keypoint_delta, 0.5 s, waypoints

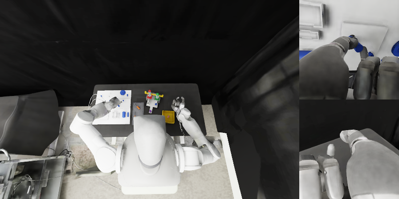R 282 1070 449, 27 -4 96, 73 -65 -23, 24, tips -40 -79 197, -38 -108 196, -19 -77 100, 0 -79 94, 19 -84 81. L -341 1205 429, -24 95 21, 61 -2 80, 11, tips -38 89 191, -38 108 194, -17 76 101, 2 78 95, 22 81 85. Camera 1268, -1 93 37, 100 1 0

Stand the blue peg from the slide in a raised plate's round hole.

R500500500497503501503497499i500501500r500500500 L500505501493500492507500510t500500500i500500500
